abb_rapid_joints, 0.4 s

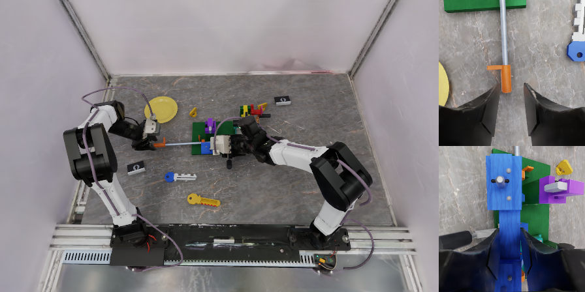R joints 39 99 54 4 -20 -55, 325 5 76, 32 72 -62, 88 2 48, 29. L joints 14 111 77 -65 45 108, 343 290 63, 6 -72 -70, -100 -2 -7, 35. Camera -160 0 962, 48 4 -88, 2 -100 -3
T_ROB_R: MoveAbsJ [38.9,99.4,53.9,4.3,-20.5,-55.0], vmax, fine, tool0;
T_ROB_R: g_MoveTo 29.4;
T_ROB_L: MoveAbsJ [13.6,111.0,77.0,-64.8,44.9,108.3], vmax, fine, tool0;
T_ROB_L: g_MoveTo 34.7;

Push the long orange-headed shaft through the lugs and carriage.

T_ROB_R: g_MoveTo 0.0;
T_ROB_L: MoveAbsJ [12.7,109.9,73.2,-56.1,45.3,105.0], vmax, fine, tool0;
T_ROB_L: g_MoveTo 35.9;
